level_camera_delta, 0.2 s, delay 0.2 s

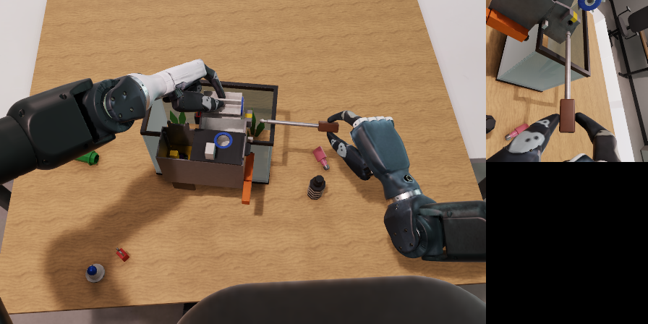R 147 664 406, -58 54 61, 5 -72 69, 15, tips 11 98 172, 12 135 181, -3 97 122, -22 100 124, -41 101 123. L -32 614 424, 64 77 -5, 10 -2 99, 2, tips -10 104 172, -10 130 183, 4 98 123, 23 100 124, 41 103 123. Camera 886, 0 89 45, 100 0 0

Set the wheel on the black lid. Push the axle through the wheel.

R500500500500500500485t500500500i500500500l500500500 L501514499498503500498t500500500i500500500l500500500
